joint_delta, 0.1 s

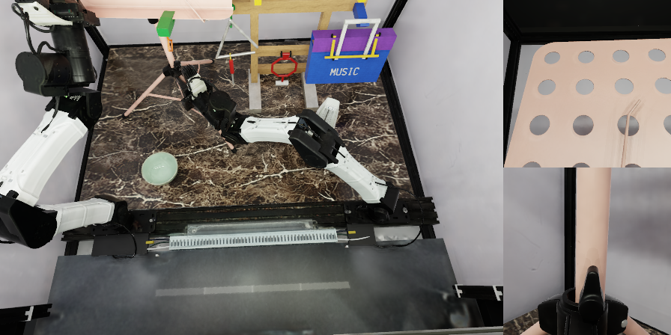R joints 64 148 115 48 21 -7, 392 194 221, 75 63 21, 64 -77 1, 19. L joints -18 68 63 49 -14 13, 339 331 566, 74 1 67, 0 -100 1, 0. Camera -189 -3 878, 38 -1 -92, -4 -100 -1

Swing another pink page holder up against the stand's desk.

R500512498468504499481 L507521517487516484500
